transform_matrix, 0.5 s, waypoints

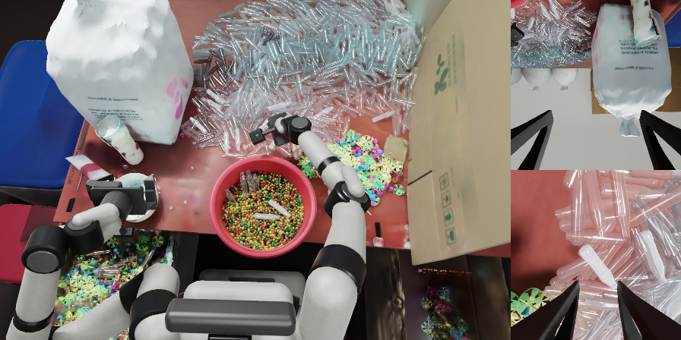R 585 -83 87, 16 13 -98, 90 38 20, 40. L 279 257 447, 80 4 -60, -4 100 2, 89. Camera 5 -41 1182, 38 3 -92, 4 -100 -1
right matrix: -0.400 0.903 0.158 0.585 0.915 0.384 0.126 -0.083 0.053 0.195 -0.979 0.087; gripper: 0.040
left matrix: -0.599 -0.038 0.800 0.279 -0.007 0.999 0.042 0.257 -0.801 0.020 -0.599 0.447; gripper: 0.089

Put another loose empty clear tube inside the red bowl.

right matrix: -0.409 0.897 0.169 0.592 0.912 0.395 0.114 -0.076 0.036 0.201 -0.979 0.049; gripper: 0.039
left matrix: -0.598 -0.038 0.800 0.278 -0.006 0.999 0.042 0.257 -0.801 0.020 -0.598 0.447
